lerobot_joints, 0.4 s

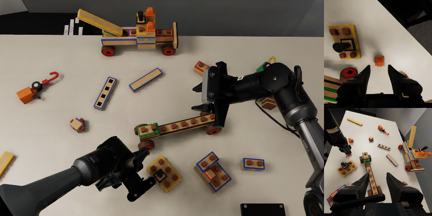R joints 10 96 -76 45 63 -95, 344 -95 224, 20 65 -73, 98 -10 18, 45. L joints -41 94 -50 0 52 95, 183 101 55, 3 1 -100, -62 79 -1, 47. Camera 9 5 865, 43 -1 -90, 0 -100 1
{"right_j1.pos": 10.4, "right_j2.pos": 95.6, "right_j3.pos": -75.8, "right_j4.pos": 45.4, "right_j5.pos": 63.3, "right_j6.pos": -95.1, "right_grip.pos": 45, "left_j1.pos": -40.6, "left_j2.pos": 93.5, "left_j3.pos": -50.4, "left_j4.pos": -0.5, "left_j5.pos": 51.8, "left_j6.pos": 95.3, "left_grip.pos": 47}

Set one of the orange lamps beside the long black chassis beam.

{"right_j1.pos": 10.4, "right_j2.pos": 95.6, "right_j3.pos": -75.8, "right_j4.pos": 45.4, "right_j5.pos": 63.3, "right_j6.pos": -95.1, "right_grip.pos": 46, "left_j1.pos": -40.6, "left_j2.pos": 94.0, "left_j3.pos": -49.8, "left_j4.pos": -1.1, "left_j5.pos": 51.2, "left_j6.pos": 95.1, "left_grip.pos": 46}
